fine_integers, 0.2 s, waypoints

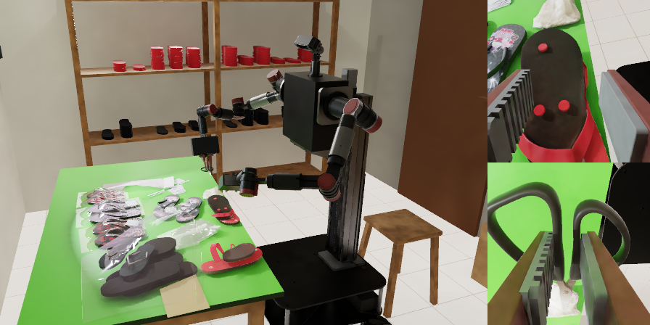R 398 -377 70, 1 35 -94, -100 5 1, 13. L 425 97 141, -3 -82 -58, -98 13 -13, 34. Camera 953 1674 868, -33 -88 -34, -94 35 0
39754,-37749,7023,-19729,20785,3734,1300,42546,9707,14131,14859,-18215,9150,3440

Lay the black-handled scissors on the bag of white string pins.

39768,-37737,7053,-19722,20791,3736,692,42595,9391,14345,15100,-17875,8951,3277
